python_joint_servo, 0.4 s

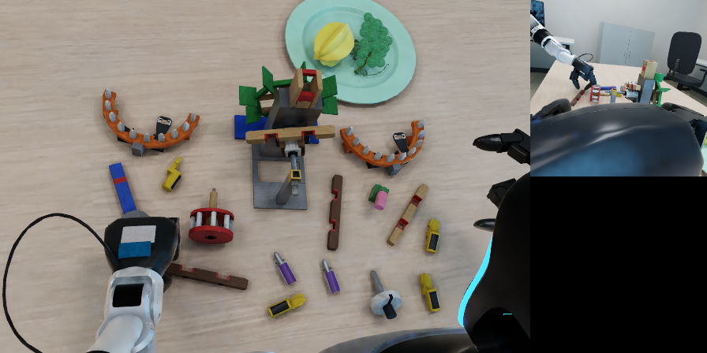R joints -8 -29 -28 -9 15 9 32, 258 -194 183, 16 99 0, 98 -16 16, 95, tips -40 25 131, -44 135 125, -59 42 53. L joints 1 51 -23 -13 32 19 12, 189 202 23, -9 -36 -93, 97 -23 -1, 20, tips 24 70 118, 25 97 120, 54 44 49. Camera 6 210 728, 41 -20 -89, -6 -98 19
right.servo_j([-0.144, -0.500, -0.483, -0.153, 0.271, 0.161, 0.553])
right.gripper.move(0.095)
right.move_thumb(-0.040, 0.025, 0.131)
right.move_index(-0.044, 0.135, 0.125)
right.move_middle(-0.059, 0.042, 0.053)
left.servo_j([0.012, 0.890, -0.400, -0.220, 0.567, 0.333, 0.202])
left.gripper.move(0.020)
left.move_thumb(0.024, 0.070, 0.118)
left.move_index(0.025, 0.097, 0.120)
left.move_middle(0.054, 0.044, 0.049)

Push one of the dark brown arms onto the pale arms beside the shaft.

left.servo_j([-0.019, 0.842, -0.442, -0.150, 0.597, 0.319, 0.240])
left.gripper.move(0.026)
left.move_thumb(0.024, 0.070, 0.117)
left.move_index(0.024, 0.097, 0.119)
